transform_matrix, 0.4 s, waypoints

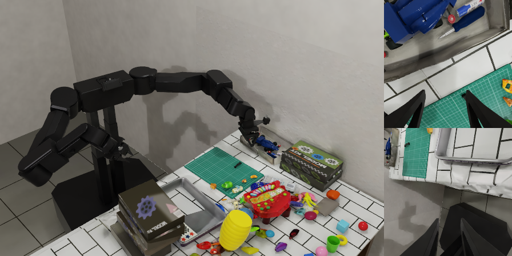R 515 -81 156, 22 64 -74, 28 -77 -58, 29. L 636 479 85, 14 9 -99, 94 -32 10, 54. Base. Camera 1778 -607 1225, -69 46 -56, 55 83 0
right matrix: 0.933 0.283 0.221 0.515 0.083 -0.767 0.636 -0.081 0.350 -0.575 -0.739 0.156; gripper: 0.029
left matrix: 0.305 0.942 0.138 0.636 0.943 -0.319 0.095 0.479 0.134 0.102 -0.986 0.085; gripper: 0.054
base: 0.000 0.000 0.000

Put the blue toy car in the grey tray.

right matrix: 0.933 0.283 0.221 0.515 0.082 -0.767 0.636 -0.081 0.350 -0.575 -0.739 0.156; gripper: 0.030
left matrix: 0.307 0.942 0.138 0.635 0.942 -0.321 0.096 0.479 0.134 0.101 -0.986 0.085
base: 0.020 -0.003 -0.015
